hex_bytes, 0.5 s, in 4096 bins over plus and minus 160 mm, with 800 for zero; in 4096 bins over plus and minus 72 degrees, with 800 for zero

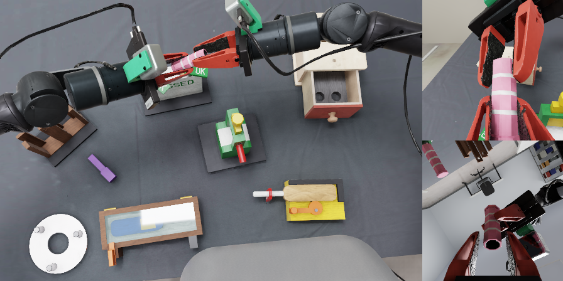R -14 580 276, -97 21 -11, -1 -48 -88, 34. L -49 595 267, 86 33 39, 34 19 -92, 20. Camera 921, 0 98 22, 100 0 0

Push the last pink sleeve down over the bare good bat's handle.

80B8076787FA804800A5C800800800800800800FFF
